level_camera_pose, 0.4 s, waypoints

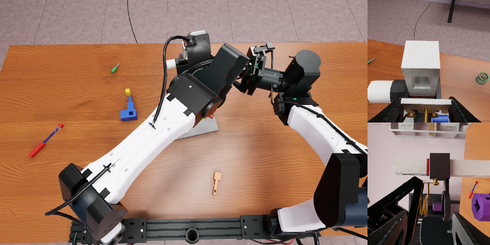R 122 494 357, -96 1 28, 2 100 2, 39. L 23 473 368, -20 49 85, 97 -1 23, 39. Camera 795, 1 93 38, 100 -1 0
R531624339404501528502600502039 L506618342480549585597499523039

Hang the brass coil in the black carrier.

R531624339404501528502600502038 L505622342478549584597501525000
